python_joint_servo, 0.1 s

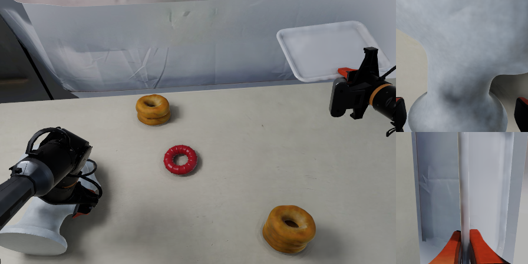R joints -10 102 -66 -75 -23 -25, 509 -365 234, 92 9 -37, 37 4 93, 8. L joints -9 94 -59 25 67 -16, 273 324 129, -3 50 -87, -14 -86 -49, 100. Camera -17 33 727, 61 -5 -79, -8 -100 0
right.servo_j([-0.178, 1.781, -1.158, -1.310, -0.407, -0.436])
right.gripper.move(0.008)
left.servo_j([-0.158, 1.637, -1.031, 0.437, 1.174, -0.283])
left.gripper.move(0.100)

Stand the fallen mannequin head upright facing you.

right.gripper.move(0.000)
left.servo_j([-0.131, 1.664, -1.007, 0.446, 1.146, -0.297])
